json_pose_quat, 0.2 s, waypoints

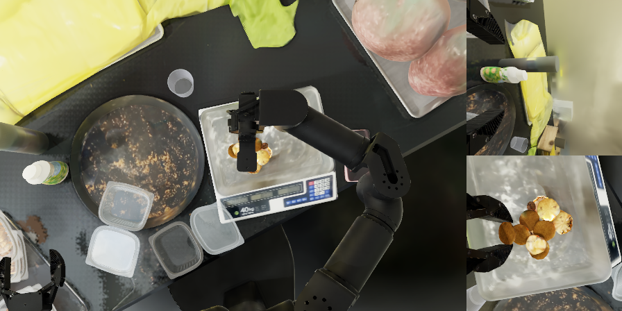R 430 -275 129, -3 0 -100, 42 91 -1, 38. L 372 336 272, 93 -26 -27, -26 -97 2, 105. Camera 319 -188 1396, 5 -2 -100, -42 -91 0
{"right": {"position": [0.430, -0.275, 0.129], "rotation": [0.013, -0.216, -0.976, 0.003], "gripper": 0.038}, "left": {"position": [0.372, 0.336, 0.272], "rotation": [0.086, 0.791, -0.100, 0.597], "gripper": 0.105}}

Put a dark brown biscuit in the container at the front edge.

{"right": {"position": [0.430, -0.272, 0.167], "rotation": [0.007, -0.217, -0.976, 0.002], "gripper": 0.032}}
